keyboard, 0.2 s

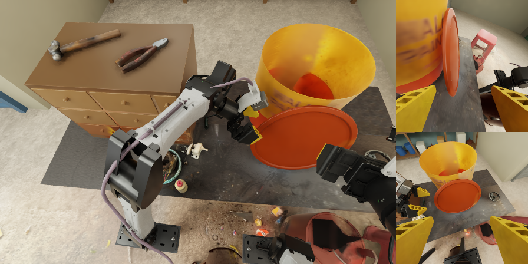R 280 342 103, 29 62 73, 93 0 -37, 94. L 149 510 274, 83 50 -24, -10 -29 -95, 94. Camera 784, -5 89 45, 100 6 0

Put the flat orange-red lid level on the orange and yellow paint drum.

L> d6 f5 w11 x9
